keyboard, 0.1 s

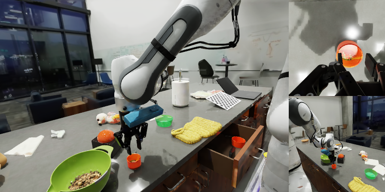R -62 324 481, 2 100 1, -79 3 -61, 43. Camera 410, -2 23 97, 100 7 0

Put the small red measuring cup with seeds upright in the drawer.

> a1 f1 w2 e8 x1
